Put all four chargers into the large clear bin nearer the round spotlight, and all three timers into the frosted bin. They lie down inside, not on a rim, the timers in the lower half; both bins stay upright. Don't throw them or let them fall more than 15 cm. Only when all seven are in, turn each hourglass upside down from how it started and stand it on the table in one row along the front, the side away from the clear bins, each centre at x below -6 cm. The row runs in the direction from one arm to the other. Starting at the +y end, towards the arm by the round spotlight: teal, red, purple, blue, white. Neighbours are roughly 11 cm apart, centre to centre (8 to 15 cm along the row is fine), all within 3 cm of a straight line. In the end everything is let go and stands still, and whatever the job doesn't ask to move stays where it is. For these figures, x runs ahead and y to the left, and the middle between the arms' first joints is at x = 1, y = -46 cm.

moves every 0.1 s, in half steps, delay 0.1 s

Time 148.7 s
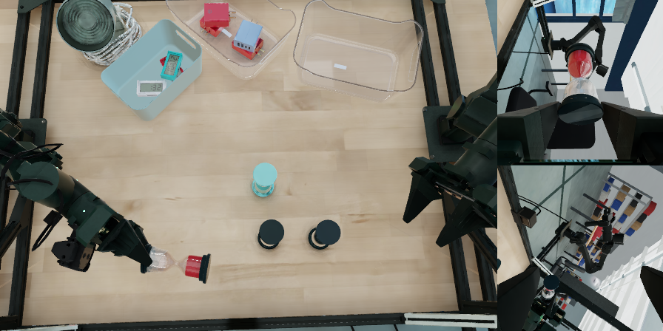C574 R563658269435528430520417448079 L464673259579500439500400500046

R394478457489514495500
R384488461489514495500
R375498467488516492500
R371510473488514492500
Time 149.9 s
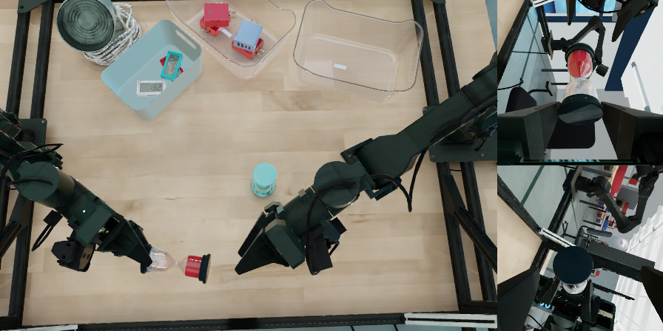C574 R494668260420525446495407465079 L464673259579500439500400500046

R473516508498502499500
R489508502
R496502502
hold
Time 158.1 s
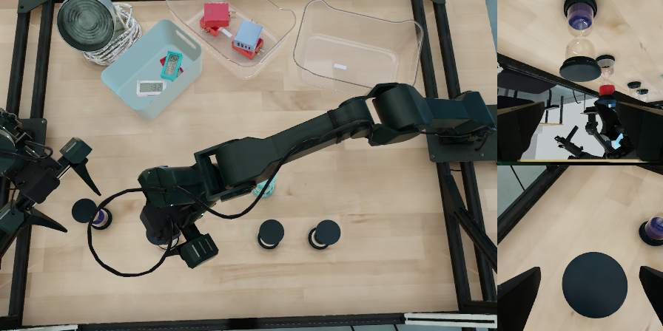C574 R458702275441571462447501585078 L429692283560563450564500577080

R508488506
R508488506
R507488504
R505488503
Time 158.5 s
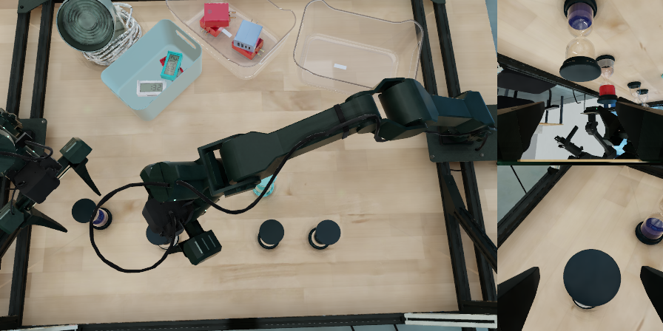C574 R459699276441571462447501585079 L429692283560563450564500577080

R505490503
R505490503
R505494503
R505492503
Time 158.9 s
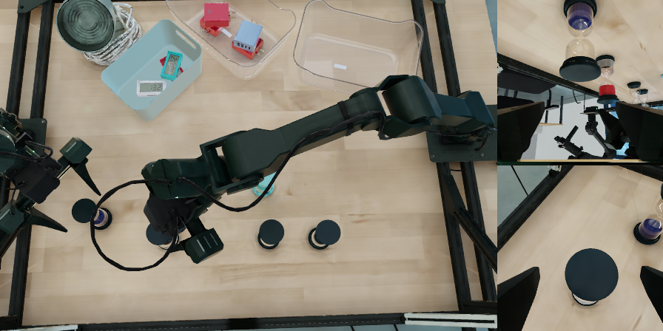C574 R460697276440571462447501585079 L429692283560563450564500577080

R504492505
R502490504
R503494502
R503496502
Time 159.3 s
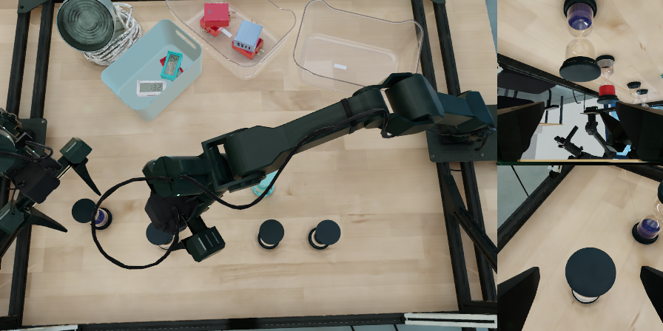C574 R461696277440571462447501585079 L429692283560563450564500577080

R503496502
R502496501
R503494502
R503494502
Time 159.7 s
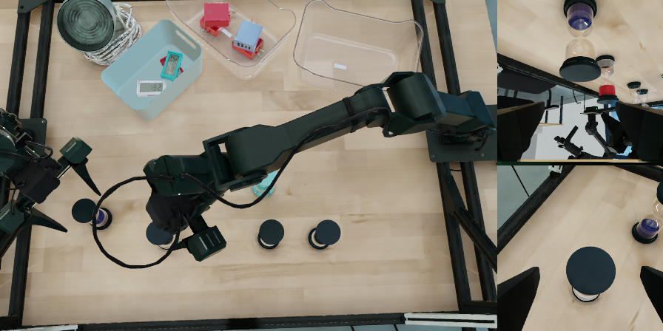C574 R461695277440571462447501585079 L429692283560563450564500577080

R503492502
R503494499
R501494503
R502494501
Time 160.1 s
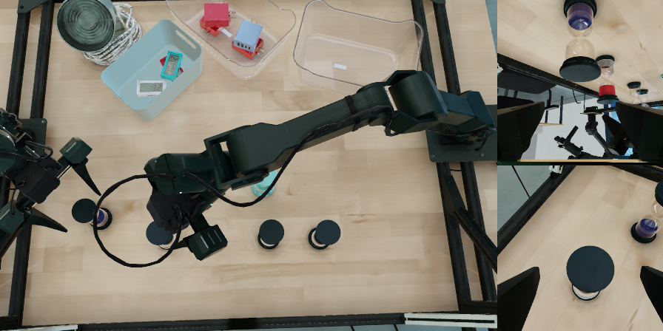C574 R462694277440571462447501585079 L429692283560563450564500577080

R502494501
R503496499
hold
hold
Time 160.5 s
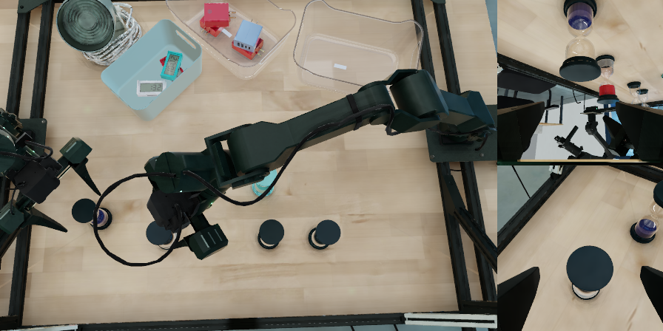C574 R462694277440571462447501585079 L429692283560563450564500577080

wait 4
R505494496513500509500 L500512500
R506486494527500521500 L500522500
R508480491534500525500 L500528500
R508480491534498525500 L500526500
R508482491532498524500 L500526500
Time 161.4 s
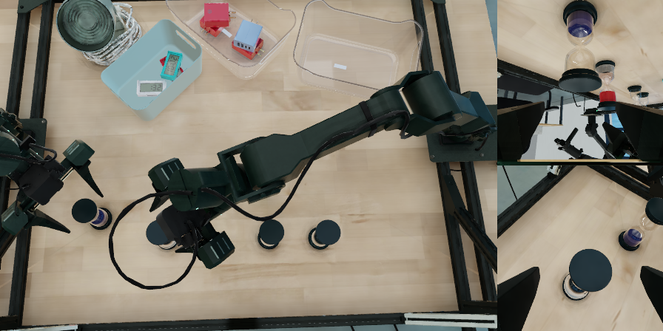C574 R463691276432569473447479582079 L429696284560563450564500577080

R508482491532500524500 L500528500
R510484492532500524500 L500526500
R510482492532500524500 L500526500
R507488493525500520500 L502518501
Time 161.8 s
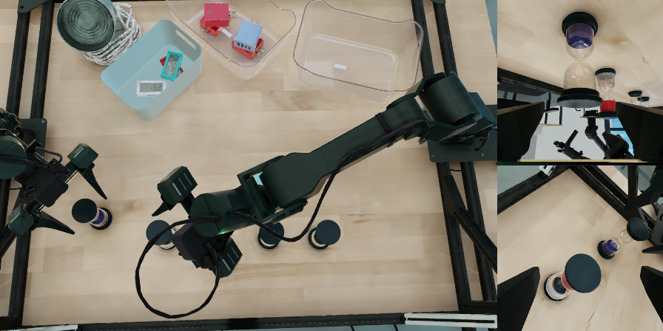C574 R465687274422561486451453573079 L429701284560562450564500577080

R506490494519500515500 L500510500
R504486493522500517500 L498502499499500502460
R509484489529498522500 L500502500500500500460
R511480488534498525500 L500500500500500500460
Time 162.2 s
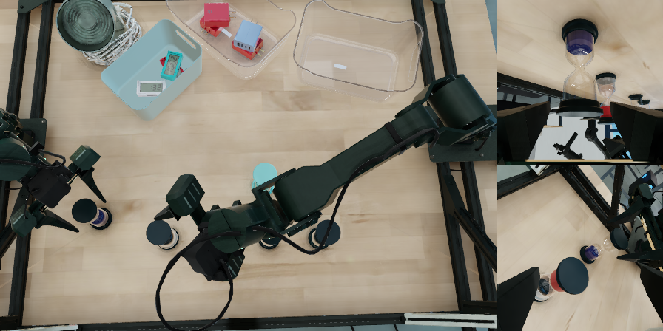C574 R466684273415552495457435563079 L429703284560563451564500577057

R511480491534500525500 L500502500500500500460
R511482491532500524500 L500502500500500500460
R510480492532500524500 L499502502502500501460
R509482489532498524500 L500488500500500500460
